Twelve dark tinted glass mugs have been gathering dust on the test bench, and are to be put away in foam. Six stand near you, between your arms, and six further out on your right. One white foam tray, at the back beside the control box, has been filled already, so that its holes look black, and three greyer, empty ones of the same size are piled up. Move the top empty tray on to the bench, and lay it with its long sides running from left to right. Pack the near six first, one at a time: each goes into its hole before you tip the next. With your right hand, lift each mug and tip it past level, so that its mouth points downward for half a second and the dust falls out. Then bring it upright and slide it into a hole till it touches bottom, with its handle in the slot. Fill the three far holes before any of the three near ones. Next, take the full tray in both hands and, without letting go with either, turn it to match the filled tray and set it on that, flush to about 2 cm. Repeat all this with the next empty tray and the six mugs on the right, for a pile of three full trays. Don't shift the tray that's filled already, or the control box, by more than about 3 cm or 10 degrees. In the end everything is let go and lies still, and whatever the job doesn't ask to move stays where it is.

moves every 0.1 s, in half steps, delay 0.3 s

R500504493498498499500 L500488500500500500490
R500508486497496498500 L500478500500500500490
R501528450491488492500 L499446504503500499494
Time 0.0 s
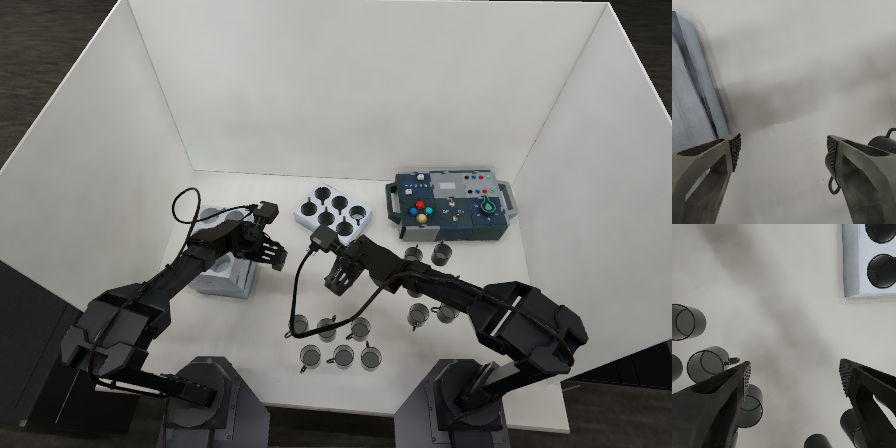C559 R503713346479593530562489578067 L454720355516598515408509538068

R501546418486480488500 L500416510
R496562383480468484500 L479424524503494502500
R497570364478464480500 L457446531501490506500
R500578356477464477500 L413468549496482509500
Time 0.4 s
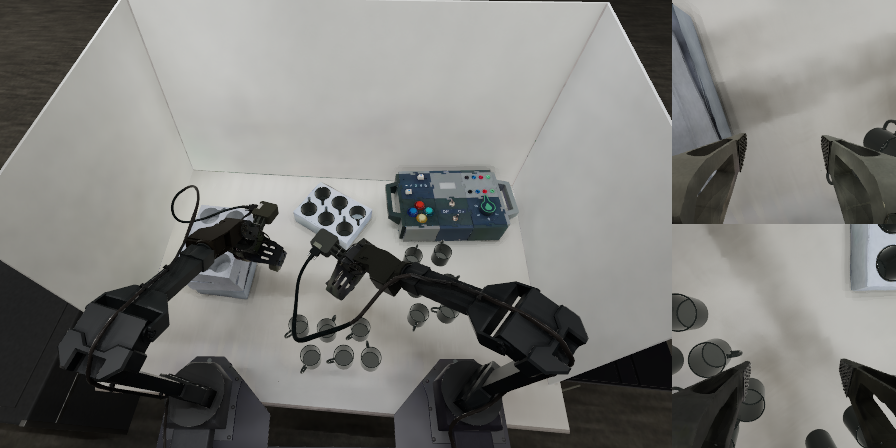C559 R503716342480594526559490580067 L454717353515598512408510538059

R501580355478462475500 L382480562494478513500
R503576373482466477500 L363490568488476514500
R503568390485472480500 L359494570486476513500
R506548429490482486500 L381498559488480511500
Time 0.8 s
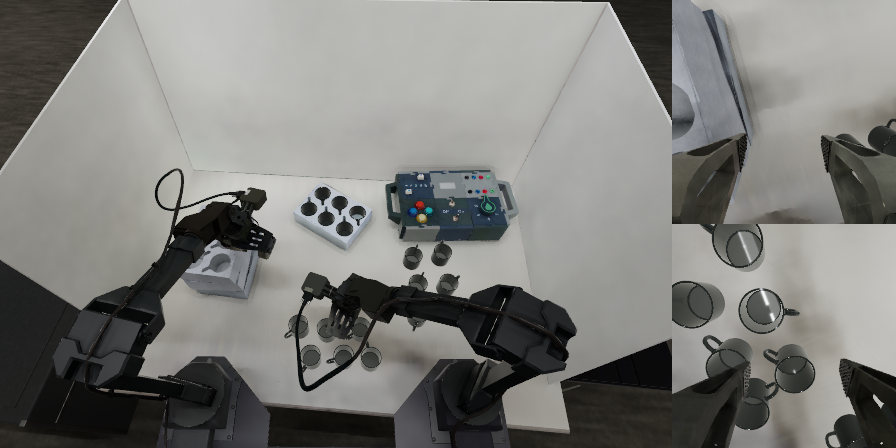C559 R502731317490599509537496593067 L442709359509599509405506531059

R505528457494490491500 L404500548492484509500
R505514482498496496500 L445498530497492505500
R505506489 L472492519
R503502492 L490488515
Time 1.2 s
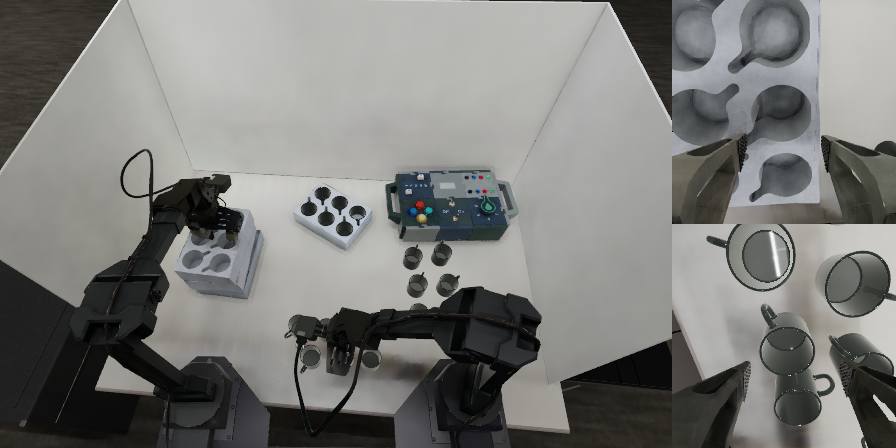C559 R502739303497600501525499597067 L423711368503600501402503519059

R503502492 L494488513
R503502492 L492488512
R502502494 L493488510
R502502494 L493488510
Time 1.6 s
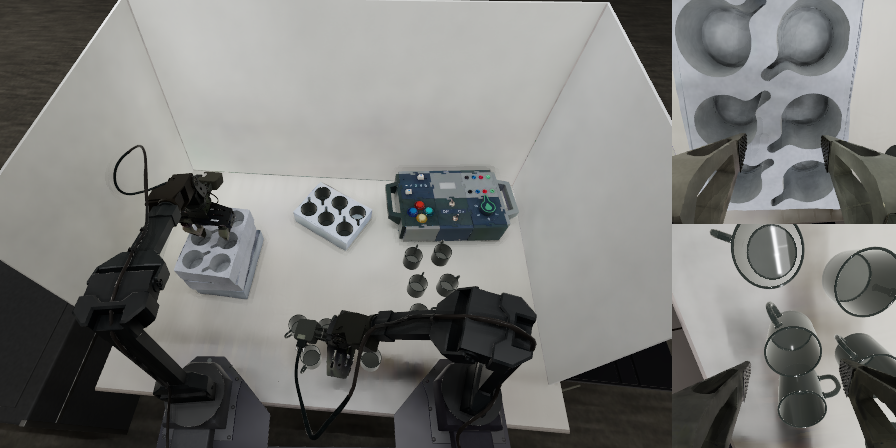C559 R502740302498600501524500597067 L419712370502600499401502517059

R502502497 L494490508
L497492505
L496494502
L499496502
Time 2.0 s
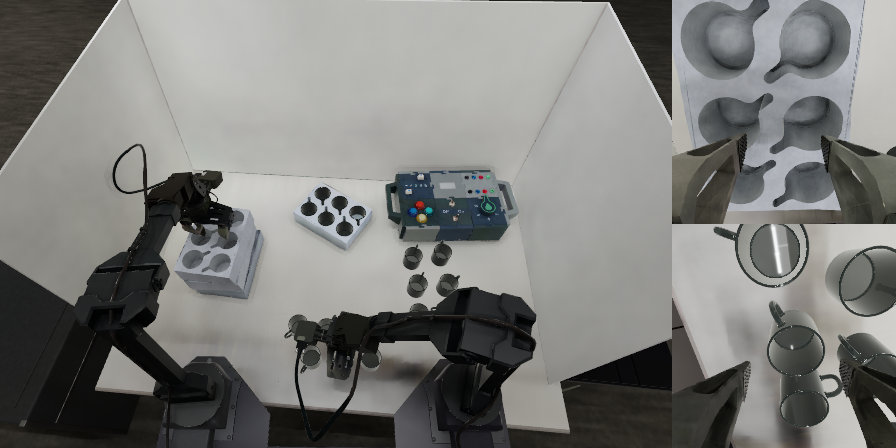C559 R502741302498600501524500597067 L418711370501600499401502517059

L500496500
L500496500
L502496501
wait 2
L499500502
L496504502
L494522501
L494538501
L496560495
L497576491
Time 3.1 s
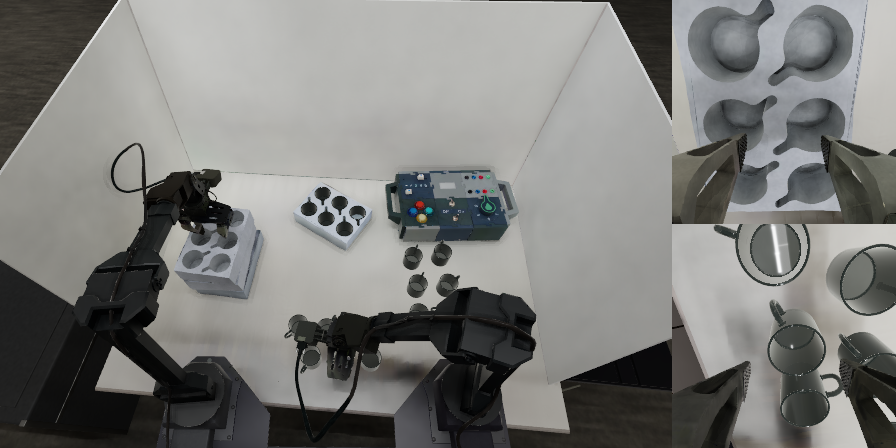C559 R503741301499600501524500597067 L417711372501600502401501517059

L500570490493500500500
L501558488493500500500
L502540487493500500500
L502528487
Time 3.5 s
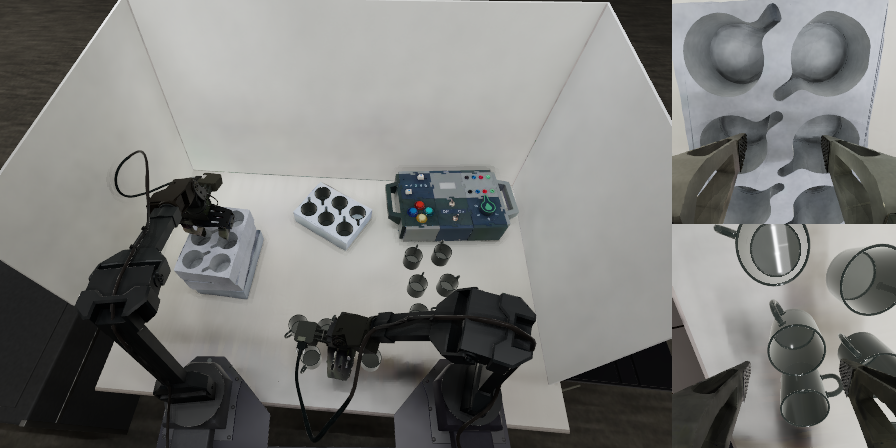C559 R503741301499600501524500597067 L417717373501600503401500516059

L502522487496500499475
L503522485496500499475
L503520485493500500486
L502516487493500500500
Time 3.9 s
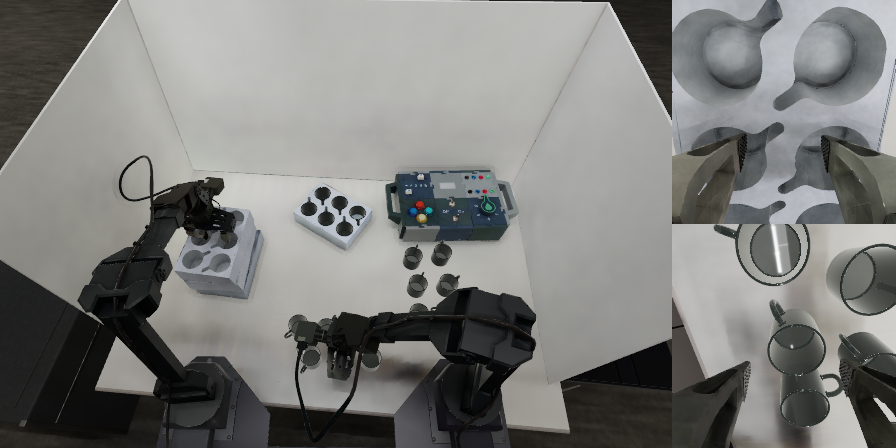C559 R503741301499600501524500597067 L416721373501600503401500516053

L501514488
L502510494
L502506497
L502504497500500500476
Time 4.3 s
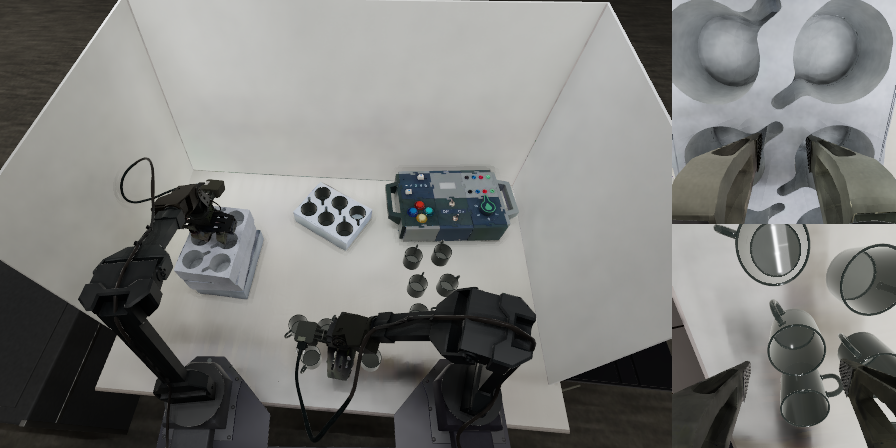C559 R503741301499600501524500597067 L416722372501600502401501517034

L501502498500500500476
L500500500500500500483
L500500500500500500483
L500500500500500500483
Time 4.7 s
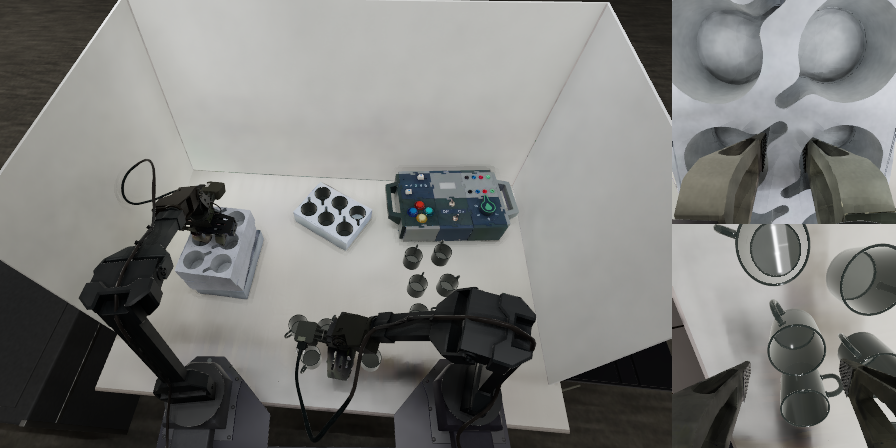C559 R503741301499600501524500597067 L416723371500600500401500517027

L500496500
L500492500
L500480500
L502468501
L501466503
L500464510
L498468513507498500490
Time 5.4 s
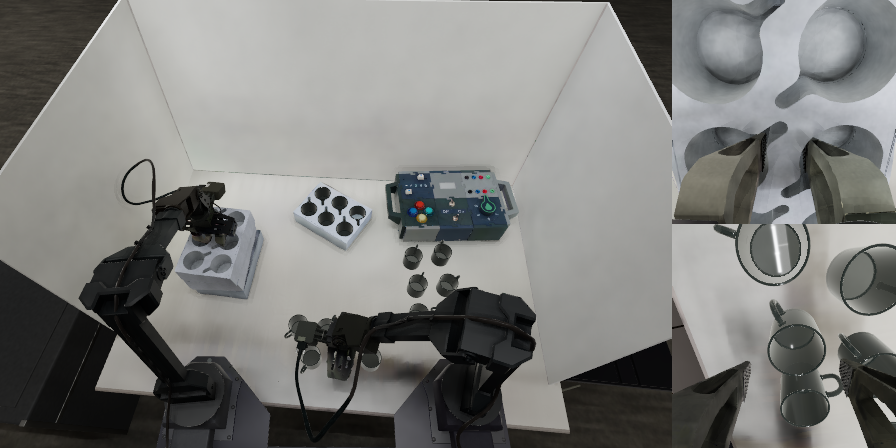C559 R503741301499600501524500597067 L416723370501600499401501517028

L498474513507498500490
L500476514507500500490
L500478514507500500490
L500478514507500500490
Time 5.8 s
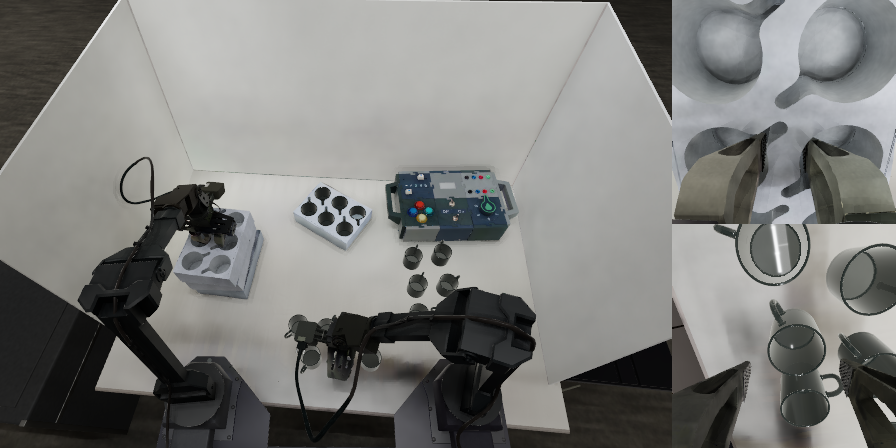C559 R503741301499600501524500597067 L417721369501600497401501516027

L500478514507500500490
L498484510
L500490507
L499494504
hold
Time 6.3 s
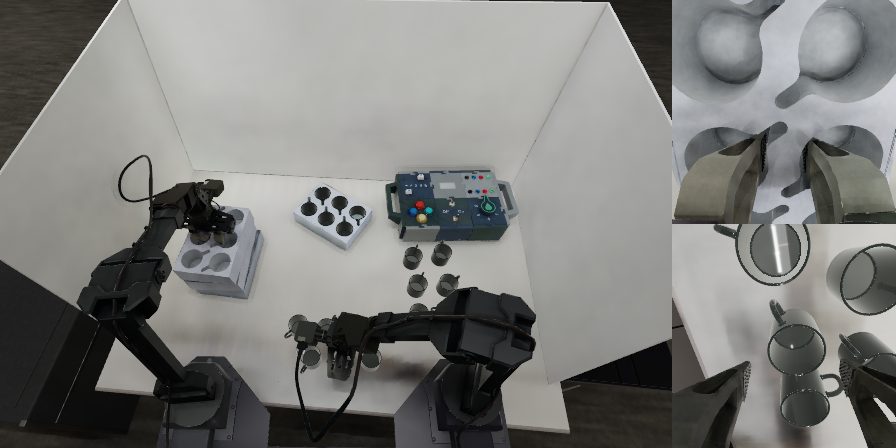C559 R503741301499600501524500597067 L417719370501600499401501516027

hold
hold
hold
L504496498
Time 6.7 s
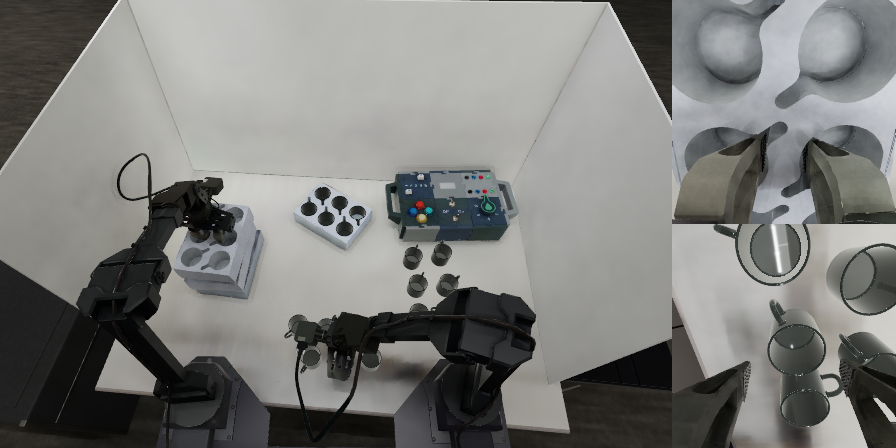C559 R503741301499600501524500597067 L417718371501600500401501516027

L508494498500504500490
L533494494500518500490
L558496489500530500490
L596500481500548500490
L620504471497560501490
L638508466497568501490
L644510464497572501490
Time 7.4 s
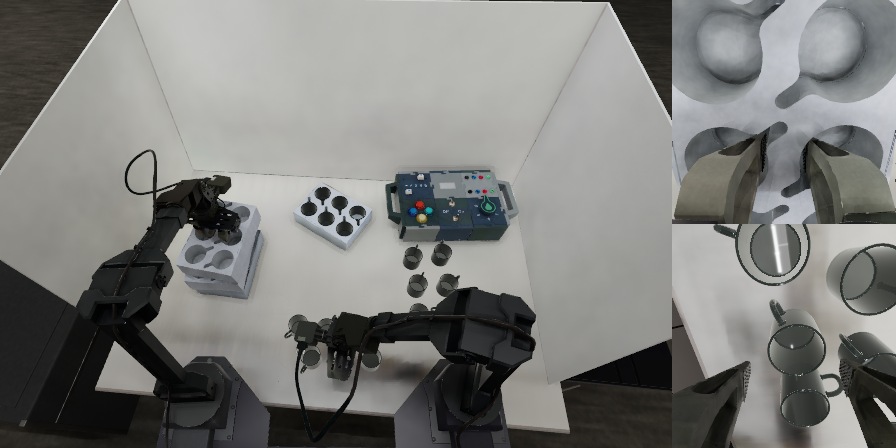C559 R503741301499600501524500597067 L423716371501600502404501528027

L644510464496574502490
L643510462496574502490
L643510465498572503490
L644512468498572503490
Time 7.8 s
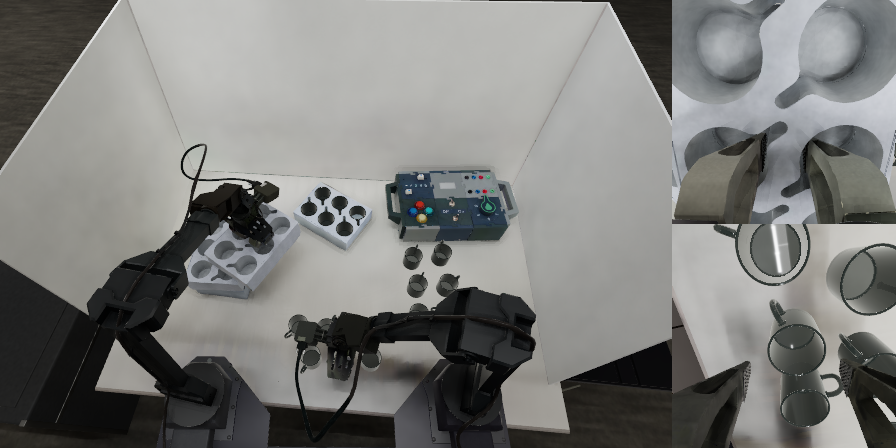C559 R503741301499600501524500597067 L447716367502600501423500564027

L644514468496572502490
L641516469496572502490
L621524472496562502490
L605534475498552503490
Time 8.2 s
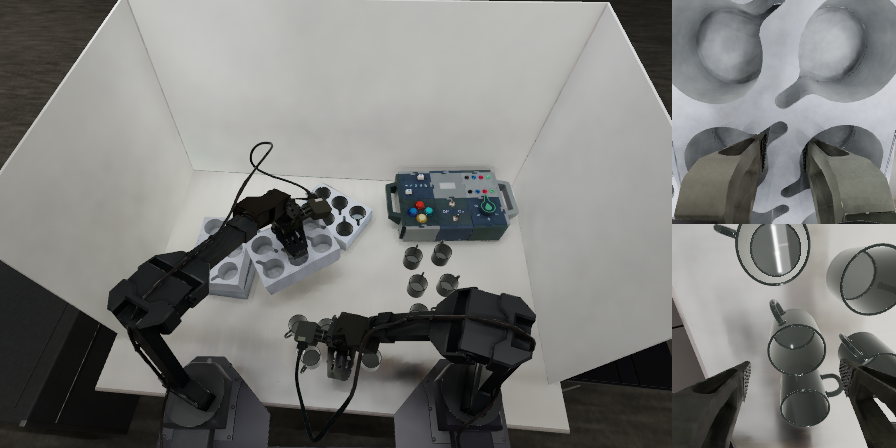C559 R503741301499600501524500597067 L476716361502600501465499594027

L567554483498534503490
L541568490498522503490
L518578495499510502490
L508580496
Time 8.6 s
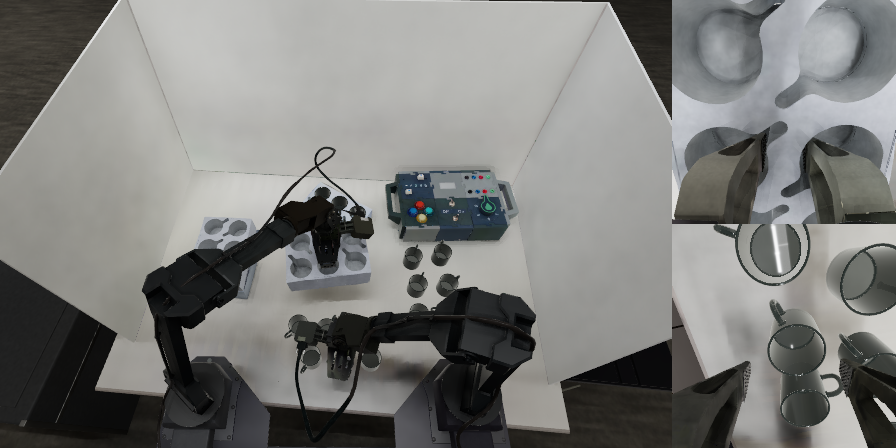C559 R503741301499600501524500597067 L493718358501600501495499600027

L498586492
L495590489495502504490
L492590487495502504490
L492590487495502504490
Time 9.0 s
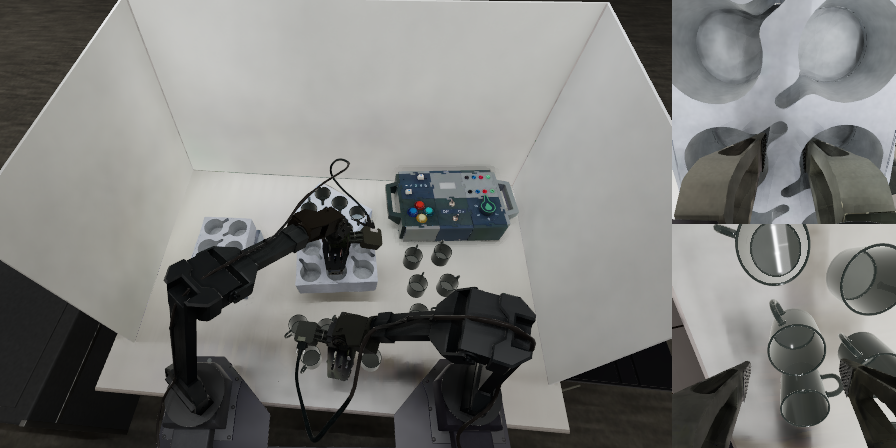C559 R503741301499600501524500597067 L498730358502600502501498600027

L490584486495502504490
L490580486495502504490
L490566486495500504490
L489554485495500504490
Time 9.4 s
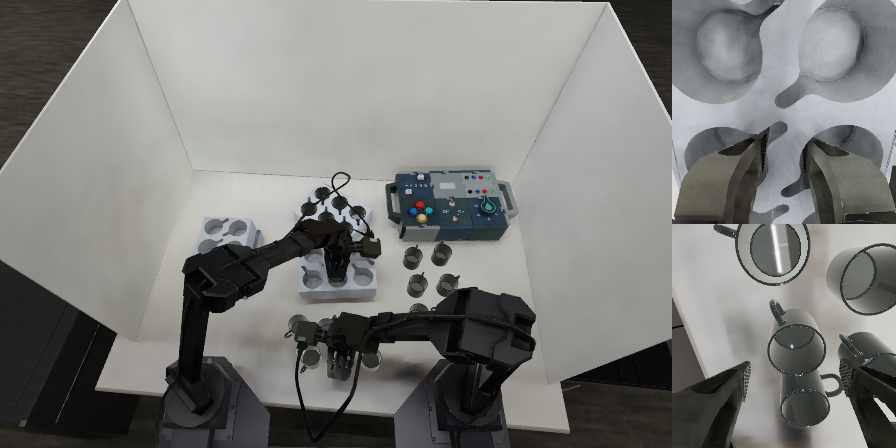C559 R503741301499600501524500597067 L498741359502600502501498600027

L489540485495500504490
L489534485495500504490
L489530485495500504490
L487524486495500504490
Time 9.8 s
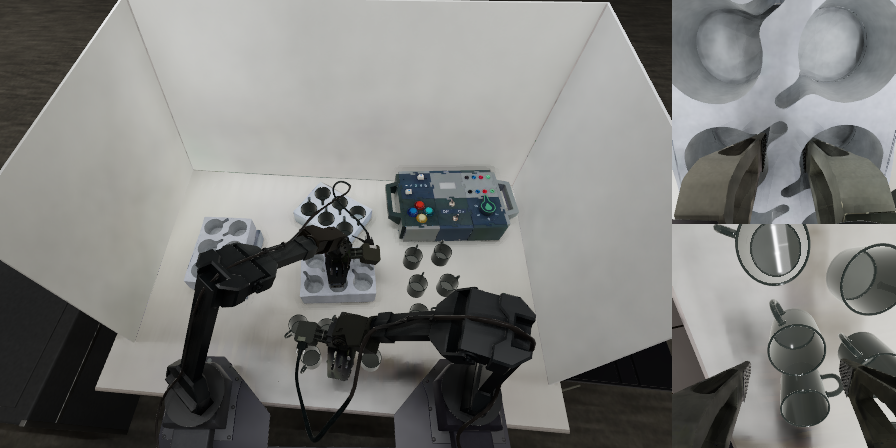C559 R503741301499600501524500597067 L499749359502600502502498600027

L489522485495500504490
L489520485495500504490
L489518485495502504490
L489518485495502504490
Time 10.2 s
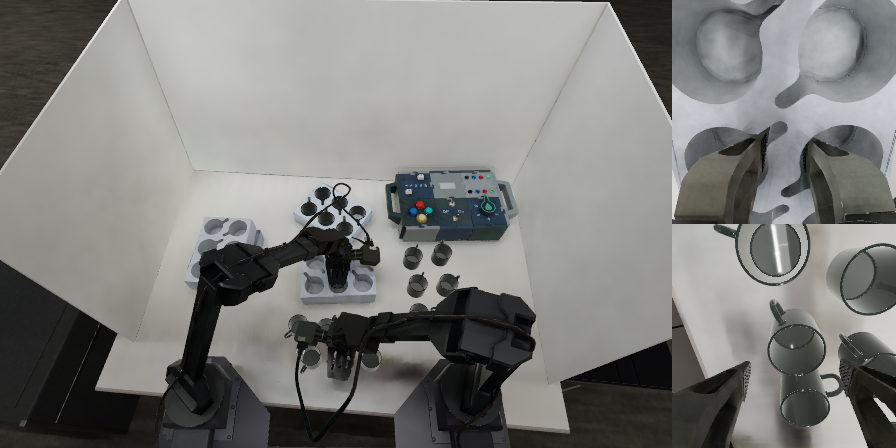C559 R503741301499600501524500597067 L499750359503600502502498600027

L491514489
L494510491
L495508494
L495508494
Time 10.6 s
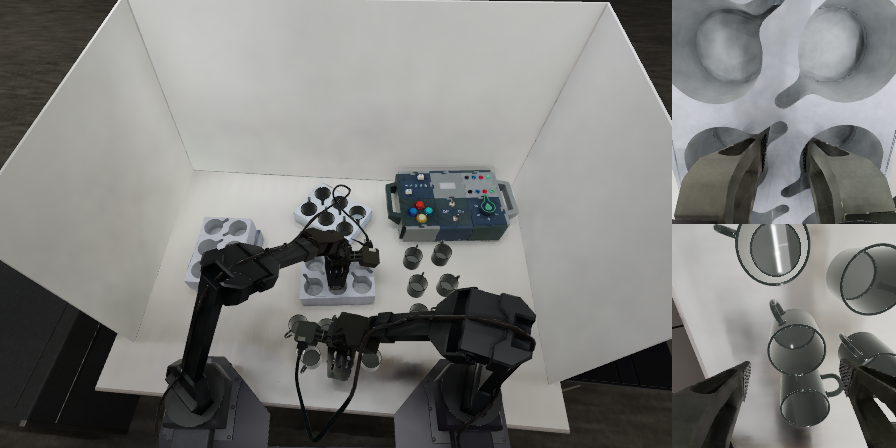C559 R503741301499600501524500597067 L498751358502600501502499600027

L495506494
L498504496
L497502498
hold
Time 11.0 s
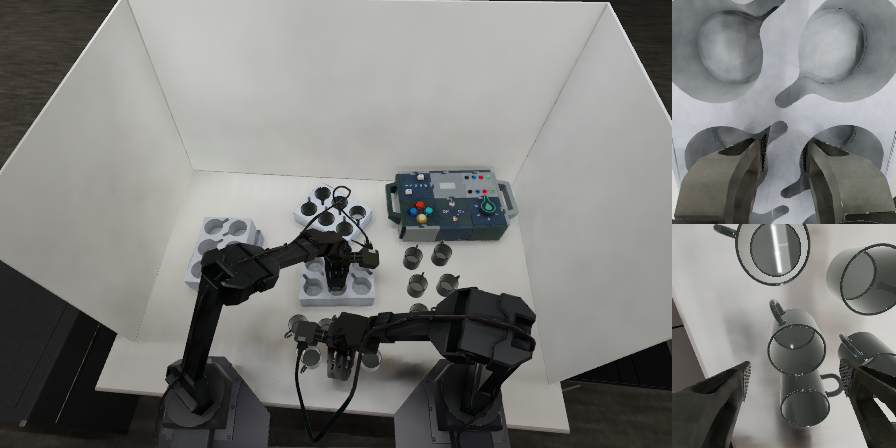C559 R503741301499600501524500597067 L498752357502600501503499600027

L499500497499498502520
L500500500499498502520
L500500500500498500515
L504494508
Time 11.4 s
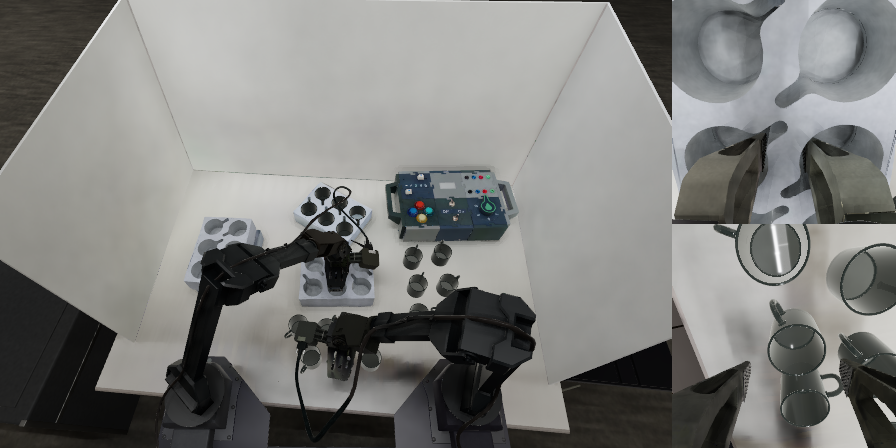C559 R503741301499600501524500597067 L498752357501600500503499600029

L505494506
L504492505
L504494505
L504484505
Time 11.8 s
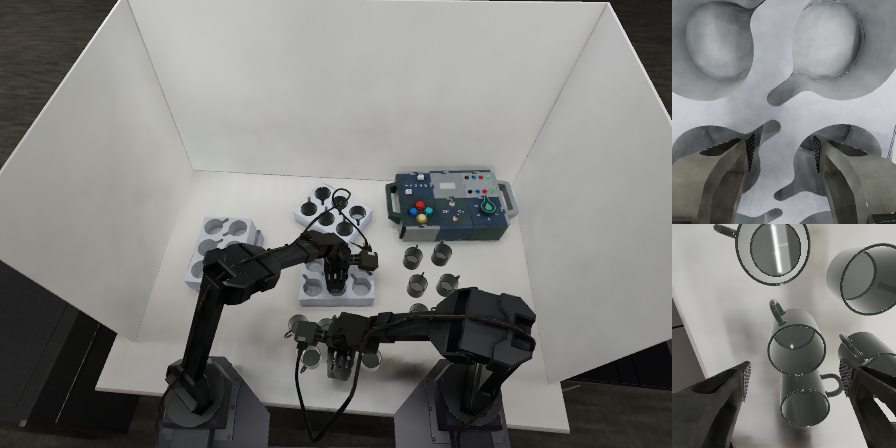C559 R503741301499600501524500597067 L497754356500600499502501600046

L504476505
L504438505
L505400506
L491360506504490498500
L478338504504480498500
L436328497505452496500
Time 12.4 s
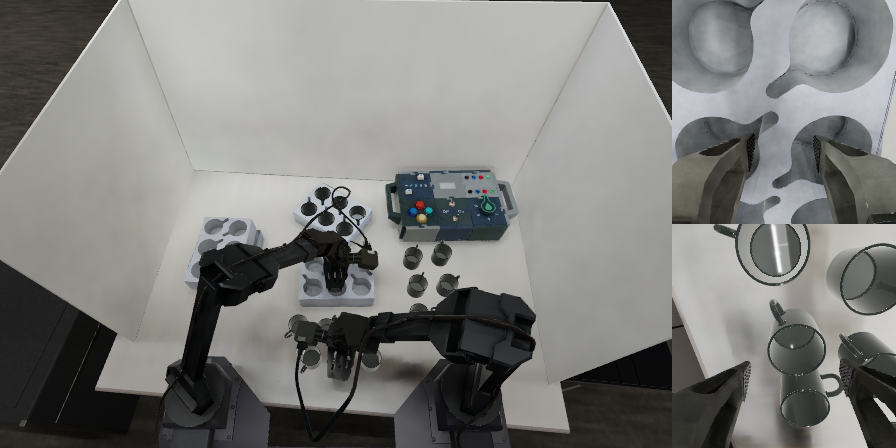C559 R503741301499600501524500597067 L496749355499600498502502600046

L398328490504428498500
L362346482503410499500
L348366473500402500500
L344412470500398500500
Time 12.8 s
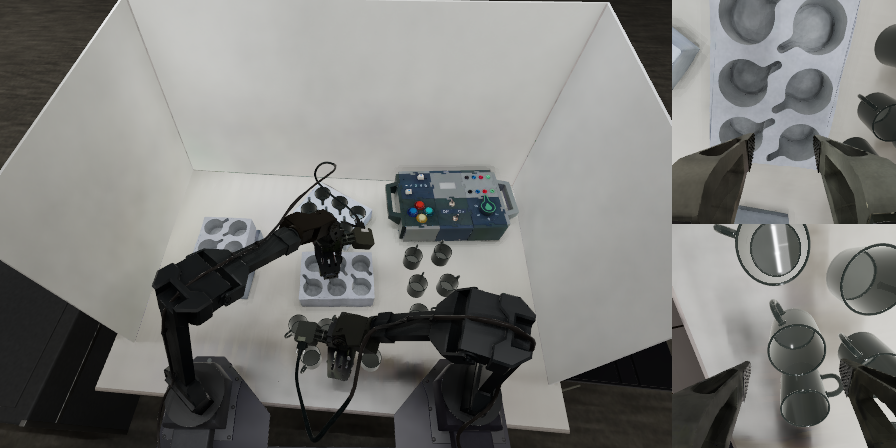C559 R503741301499600501524500597067 L490723354500600499482501598046

L345448468500398500500
L345480468500398500500
L345494468497398501500
L345502471497398501500
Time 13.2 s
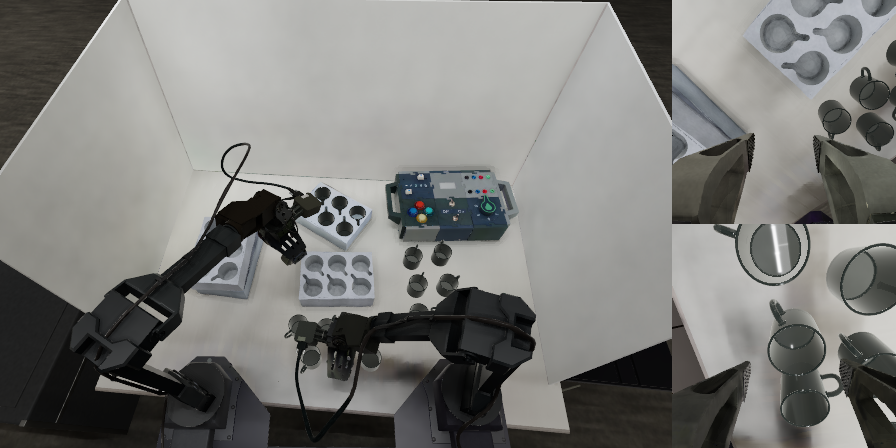C559 R503741301499600501524500597067 L463701350501600501428500569046

L346506469497398501500
L360512471497408501500
L375516474497416501500
L418516482497444501500
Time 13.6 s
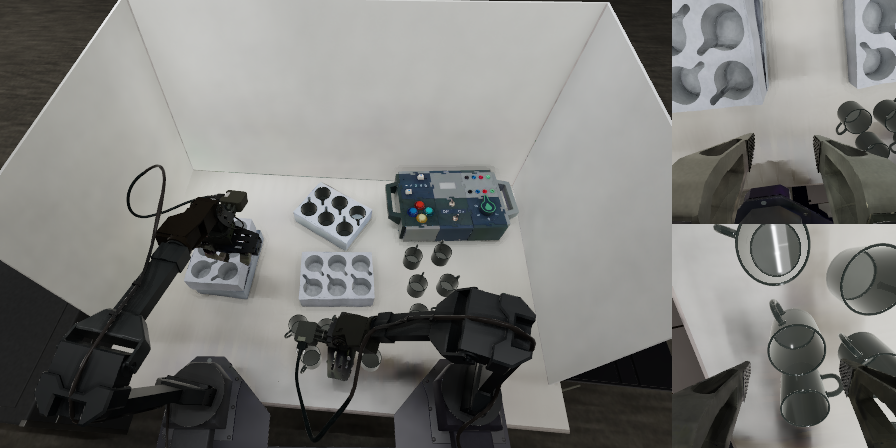C559 R503741301499600501524500597067 L436699345501600501401501510046

L449514489497468501500
L481510496500488500500
L492508497
L497506498
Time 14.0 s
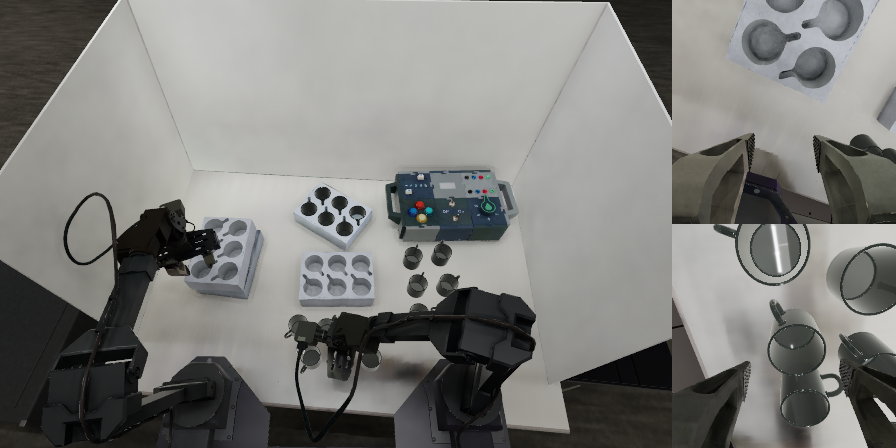C559 R503741301499600501524500597067 L417701341501600501406501465046

L496506499
L497506501
L497506501
L497506501
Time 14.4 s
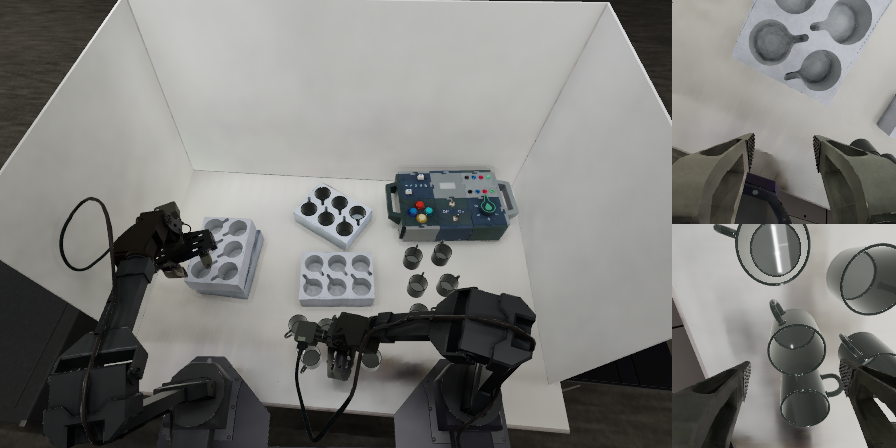C559 R503741301499600501524500597067 L415701341501600502408502461046

L497506501
L498504499
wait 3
R500500500500494500500
R500500500500486500500
R500500500500456500500
R499500502500428500500
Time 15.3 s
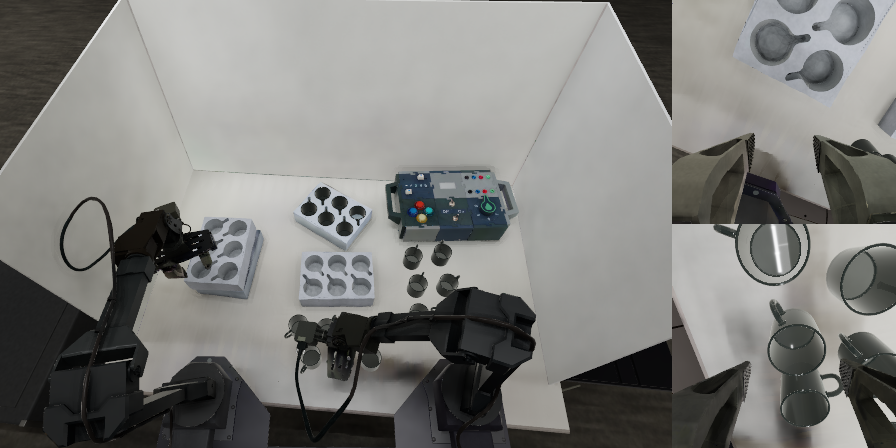C559 R503741301499600501523500597067 L415702341501600502408502461046

R499500502500402500500
R498500503500388500500
R498502503500398500500
R498504503500414500500
